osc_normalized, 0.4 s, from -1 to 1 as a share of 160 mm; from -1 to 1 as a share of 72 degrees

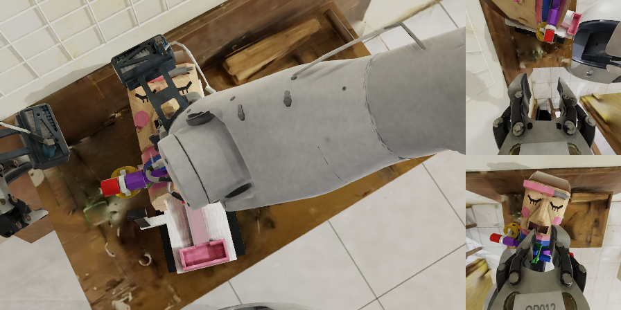R 444 6 323, 48 13 -87, 26 -97 0, 25. L 384 207 353, 7 -35 -93, -97 -23 1, 54. Camera 175 1 1114, 25 -6 -97, -25 -97 0

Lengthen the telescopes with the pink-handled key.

[-0.095, -0.021, 0.175, 0.000, 0.000, 0.000, 0.59, 0.000, 0.000, 0.000, 0.000, 0.000, 0.000, 0.14]
